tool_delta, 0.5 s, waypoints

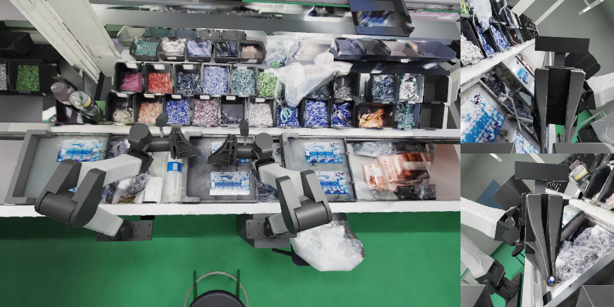R -26 714 204, -100 2 4, 4 72 69, 24. L -75 715 230, 100 4 9, 9 -75 -65, 3. Camera 956, 6 95 31, 100 -6 0

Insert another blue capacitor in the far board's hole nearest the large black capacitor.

R502492501502499498499 L490526494489495506497
